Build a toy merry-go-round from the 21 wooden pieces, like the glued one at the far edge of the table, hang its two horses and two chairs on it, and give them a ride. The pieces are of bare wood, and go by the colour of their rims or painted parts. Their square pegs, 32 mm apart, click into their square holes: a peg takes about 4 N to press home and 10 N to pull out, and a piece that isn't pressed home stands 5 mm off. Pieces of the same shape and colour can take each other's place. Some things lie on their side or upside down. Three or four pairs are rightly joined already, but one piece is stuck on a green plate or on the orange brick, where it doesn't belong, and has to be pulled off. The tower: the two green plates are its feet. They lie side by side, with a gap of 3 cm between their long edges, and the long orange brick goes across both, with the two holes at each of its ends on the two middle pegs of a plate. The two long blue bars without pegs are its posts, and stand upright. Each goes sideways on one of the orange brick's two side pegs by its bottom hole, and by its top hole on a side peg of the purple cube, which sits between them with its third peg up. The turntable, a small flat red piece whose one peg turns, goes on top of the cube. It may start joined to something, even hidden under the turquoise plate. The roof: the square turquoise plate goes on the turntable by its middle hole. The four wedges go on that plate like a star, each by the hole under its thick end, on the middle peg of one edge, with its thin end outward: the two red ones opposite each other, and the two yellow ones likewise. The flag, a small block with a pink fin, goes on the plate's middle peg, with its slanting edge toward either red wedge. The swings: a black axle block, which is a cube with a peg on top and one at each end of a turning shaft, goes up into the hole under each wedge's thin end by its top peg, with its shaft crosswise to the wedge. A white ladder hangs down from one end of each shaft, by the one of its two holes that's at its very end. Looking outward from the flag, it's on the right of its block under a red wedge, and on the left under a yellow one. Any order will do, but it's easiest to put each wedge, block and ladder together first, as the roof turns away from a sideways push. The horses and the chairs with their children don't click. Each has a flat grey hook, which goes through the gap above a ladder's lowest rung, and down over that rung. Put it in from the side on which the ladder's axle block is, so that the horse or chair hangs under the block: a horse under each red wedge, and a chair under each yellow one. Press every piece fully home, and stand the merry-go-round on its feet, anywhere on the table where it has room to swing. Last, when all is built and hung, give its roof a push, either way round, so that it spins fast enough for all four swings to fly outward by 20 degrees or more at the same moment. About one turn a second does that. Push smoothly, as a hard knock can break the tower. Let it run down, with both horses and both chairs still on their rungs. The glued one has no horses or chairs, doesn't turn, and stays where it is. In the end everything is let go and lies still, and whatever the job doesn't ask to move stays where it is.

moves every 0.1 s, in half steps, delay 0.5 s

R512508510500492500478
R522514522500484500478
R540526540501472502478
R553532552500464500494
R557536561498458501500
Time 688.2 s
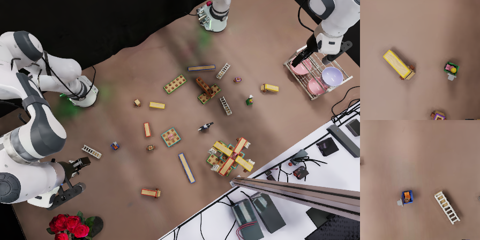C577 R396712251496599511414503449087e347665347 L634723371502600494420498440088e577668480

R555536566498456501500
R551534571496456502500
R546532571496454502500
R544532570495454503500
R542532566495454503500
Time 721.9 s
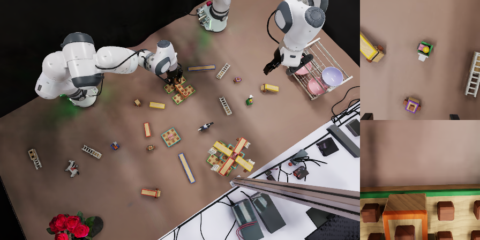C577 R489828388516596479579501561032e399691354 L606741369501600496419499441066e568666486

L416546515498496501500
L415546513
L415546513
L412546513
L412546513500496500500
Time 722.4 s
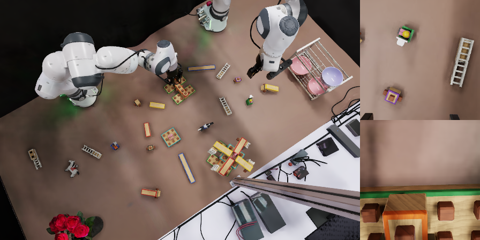C577 R489828388516596479579501561032e399691354 L592749369501600497420499440066e565665487

L412546513
R504498498 L413546510
R504498498 L416550506
R504498498 L417554504
R504498498 L418556501
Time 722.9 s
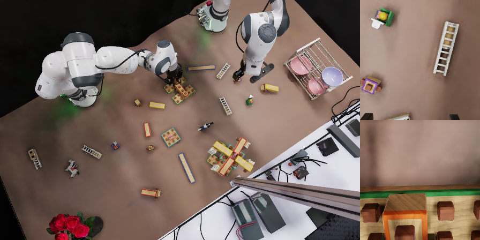C577 R489828388516596479579501561032e399691354 L575760370501600498420499440066e563665488

R504498498 L418558501
R504498498 L419558498
R504498498 L420558497
R504498498 L423558498501498497500
R504498498 L423558498
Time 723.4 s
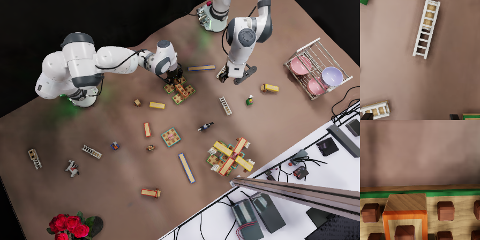C577 R489828388516596479579501561032e399691354 L559768371500600498420499440066e560665487

R504498498 L422558496
R504498498 L422558496
R504498498 L420556496
R504498498 L420556496
R504498498 L420556496501498497500
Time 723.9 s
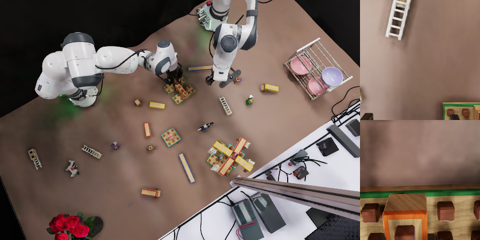C577 R489828388516596479579501561032e399691354 L543777372499600499421499439066e559666483

R504498498 L419554494
R504498498 L417554490
R504498498 L420552487
R504498498 L439540486
R504498498 L446536487
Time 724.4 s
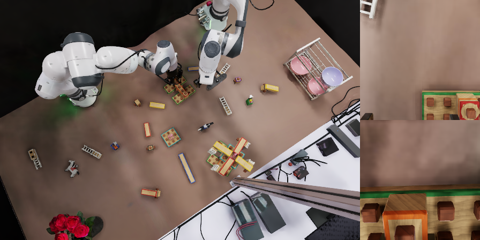C577 R489828388516596479579501561032e399691354 L528787372500600500421499439066e559669476

R504498498 L453530487
R504498498 L456526488
R504498498 L462522490
R504498498 L464520491
R504498498 L471518492
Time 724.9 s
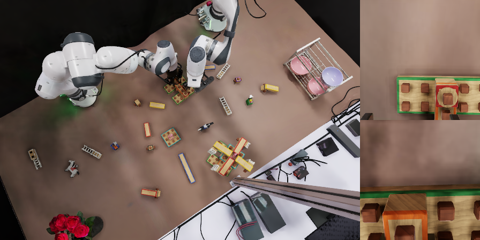C577 R489828388516596479579501561032e399691355 L515795373500600501421500438065e557672469

R504498498 L473516491
R504498498 L476516492
R504498498 L480512492
R504498498 L480512492
R504498498 L480512492
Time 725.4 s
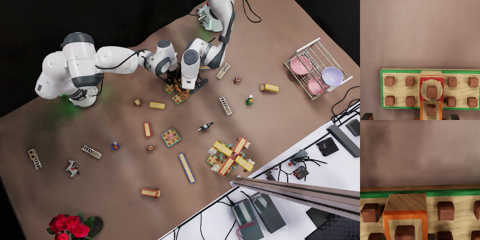C577 R489828388516596479579501561032e399691355 L507800372500600501422501438065e556675464

R504498498 L482512491
R504498498 L485510492
R504498498 L489508492
R504498498 L494506492
R504498498 L496506491
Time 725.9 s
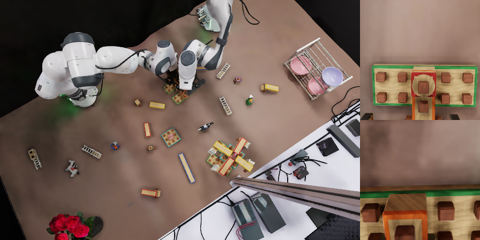C577 R489828388516596479579501561032e399691355 L505802372500600501422501438065e555676462

R504496498 L495504494
R504496498 L496504496
R504496498
R504498498
R504496498
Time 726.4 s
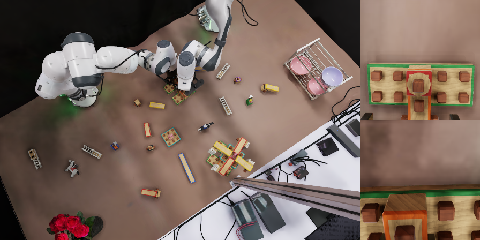C577 R489828388516596479579501561032e399691355 L503803372500600501422501438065e555677461

R504496498
R504498498
R504496498
R502496499 L506510495
R503496501 L511522490501500502500
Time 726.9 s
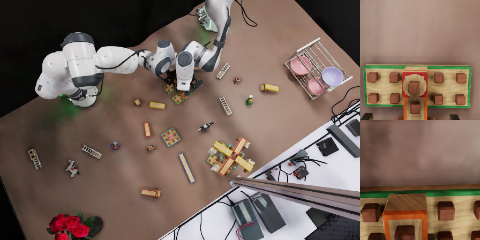C577 R489828388516596479579501561032e399691355 L502804371501600500422500438065e555678460

L512542487
L511558486
L505566488
L501566493
L496550496
L494540496
L494528496
L496522497
L499514498
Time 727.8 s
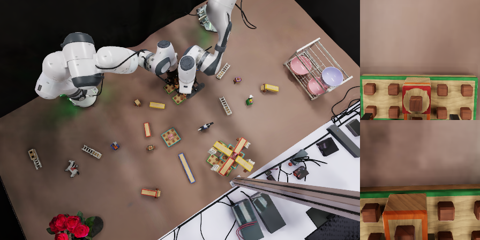C577 R489828388516596479579500561032e399691355 L504810369500600500422500438065e555680457

L499514498
L499516498
L499514498
L499514498
L499514498
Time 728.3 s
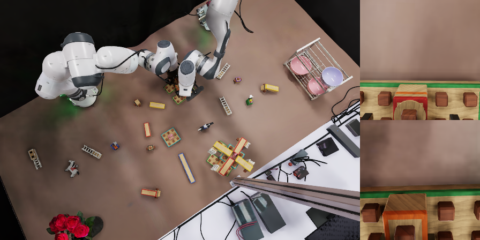C577 R489828388516596479579500561032e399691355 L504819369500600501422500438065e555684452

L499512498
L499510498
L497506499
hold
hold
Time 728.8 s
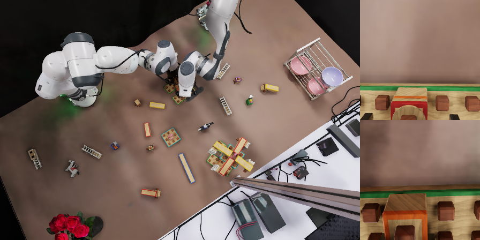C577 R489828388516596479579500561032e399691355 L504821369500600501422500438065e555685450

hold
hold
hold
L500500500500500500460
L500500500500500500460
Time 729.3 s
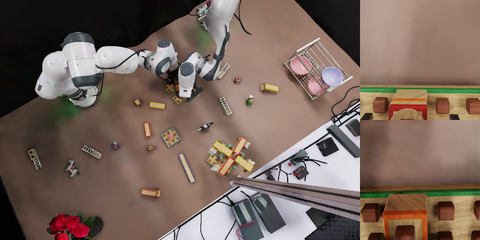C577 R489828388516596479579500561032e399691355 L504823369500600501422500438065e554686450

L500500500500500500460
L500500500500500500460
L497498499500500500469
L498498501500500500470
L498498501500500500470
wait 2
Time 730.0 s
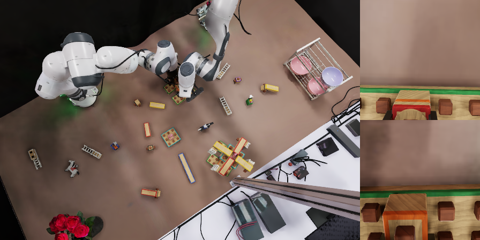C577 R489828388516596478579501561032e399691355 L504823369500600501422500438031e554686450

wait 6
R501506502
R501514502503500501490
R501522502
R501532502504500500490
R501542502505500502490 L500494500
R501552502505500502490 L500492500
R500558500506500504490 L500486500
R500566500506500504490 L500480500
R500568500506500504490 L502472499
R500572500506500504490 L502466499
R500572500506500504490 L502466499
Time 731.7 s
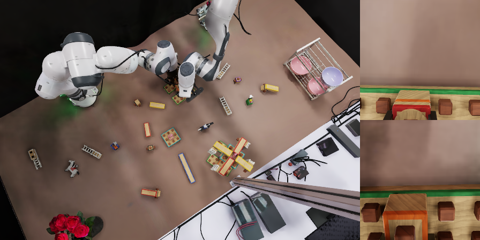C577 R489828388516596479579500561032e399691355 L504823369500600501422500438030e554686450

R500574500506500504490 L502460499
R500576500506500504490 L502454499
R500576500504500504490 L500450500
R500576500504500504490 L500448500
R500500500500500500490 L500500500
R500500500 L500500500500500500490
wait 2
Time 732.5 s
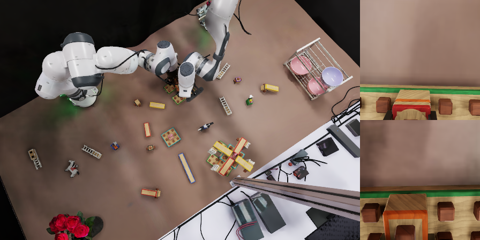C577 R489828388517596480579499561032e399691354 L504822369500600501422501438030e554686450

hold
hold
R499508498 L499502498499500503490
R497516499497500504490 L497502499500498504490
R497526499 L497502499
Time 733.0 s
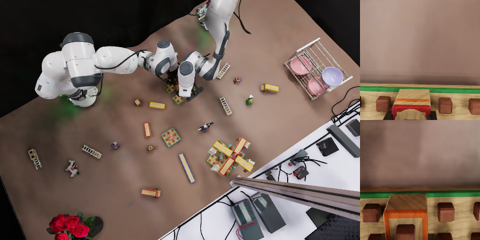C577 R490827388517596480579499561032e399691354 L505821369501600500421501438030e554685451

R496534500500500504490 L497502499
R496542500 L497500499
R496548500 L497496499
R497552499 L497492499
R497556499 L499486498
R497556499 L500478500
R497556499 L500472500
R497556499 L500472500
R497554499 L500466500
R497554499 L500462500
R498554501 L500458500
R498554501 L500454500
R498554501 L500452500
R498554501 L500450500
R498554501 L500450500
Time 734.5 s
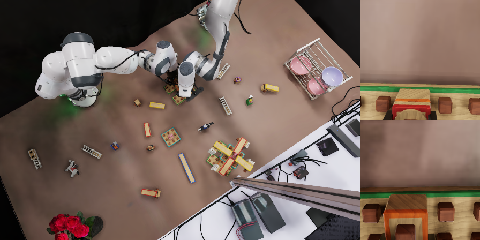C577 R489827388517596480579499561032e399691354 L504821369501600501422501438030e554685451

R498554501 L500450500
R498554501 L500450500
R498554501 L500452500
R496554502 L498454501
R494556501503500505490 L497462499
R492560502504500507490 L497476499
R488562504504500507490 L496488497
R487562502504500507490 L498496496
R486564503504500507490 L498498496
R486564503504500507490 L498498496
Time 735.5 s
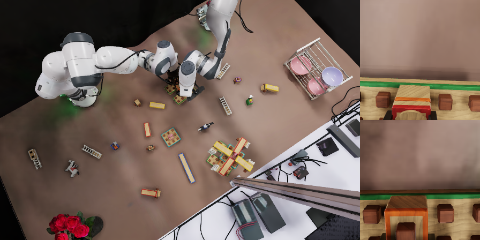C577 R490827388518596479579499562033e399691354 L505817369500600501422500437031e555684452

R486560503504500507490 L498502496
R486558503501500506490 L498508496
R486552503501500506490 L498514496
R487546504 L498522496
R488538504 L498528496
R488532504500500504490 L498536496
R488524504 L498542496
R487518502 L498546496
R487514502 L498550496
R488510504 L498554496
R487510502498500505517 L498558496
R487510502498500505517 L496560497
R488510504497500504517 L496560497
R488510504499500503512 L499560498
R486496503 L504558504504500498518
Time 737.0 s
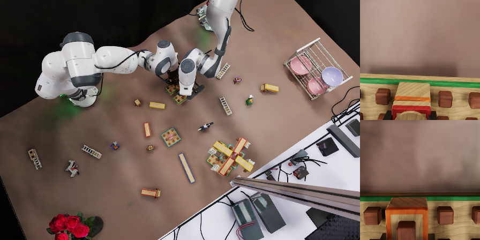C577 R491826388518596479579498562032e398691355 L505815369499600501422500438031e555682454

R484482504 L507556505503500496518
R488474499496502502500 L506550504503500496518
R491468491493502499500 L506542504501502497511
R496468479489504496500 L504526500
R500470473488504495500 L505508497
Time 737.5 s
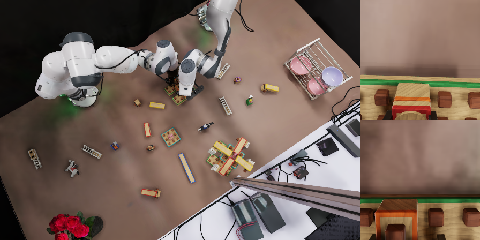C577 R491826388518596479578499562049e398690355 L503816368498600499422498438031e555683453

R503478470486504494500 L505494497
R504484467485504492500 L505488497
R508490462484504490500 L505488502
R512492461483504488500 L505492506
R515492459482504487500 L506492508
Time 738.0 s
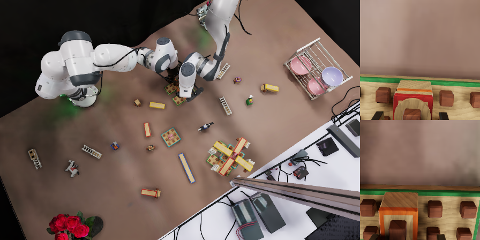C577 R491823389519596478578499563049e398689355 L503823369498600501422499438049e554686449

R517492458482504487500 L504494509
R514490466486504489500 L504494509
R515490468486504489500 L505496511
R516490470486504489500 L505498511
R516490470486504489500 L504500509
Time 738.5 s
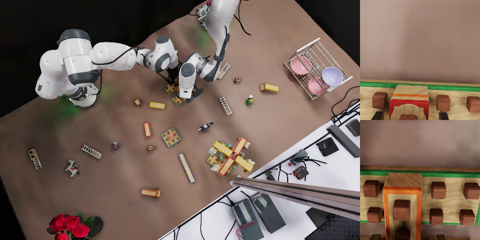C577 R493821385522594472578500563049e397688356 L504823368498600500422498438049e554687449

R513492473488506490500 L503500505
R514492475488506490500
R515492472488504490500
R514494475489504492500
R512496479492504493500
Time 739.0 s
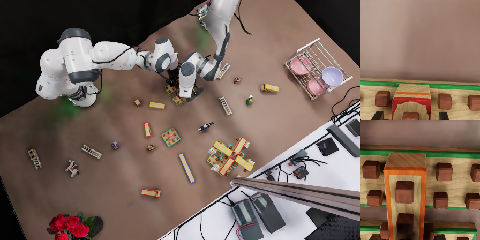C577 R495821381526591467577501563049e397688357 L504823368498600500422499438049e554686450

R509496482492504493500
R506496486495504494500
R505498488495504494500
R505498488495504494500
R504498489496504496500
